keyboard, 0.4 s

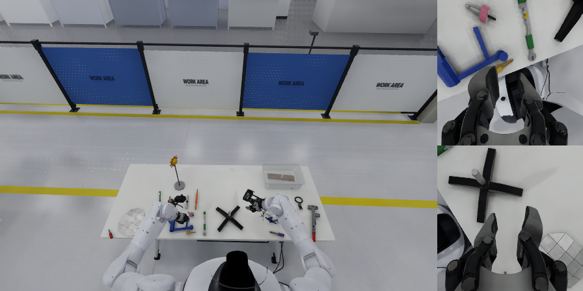R 191 1158 622, -57 74 36, 50 -3 86, 40. L -191 1200 545, 40 89 21, 91 -36 -23, 28. Camera 1323, 0 71 70, 100 0 0

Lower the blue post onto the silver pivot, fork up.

R> d6 f1 w13 i1 q1 j1 L> a6 f26 w9 k11 q9 j20 x1
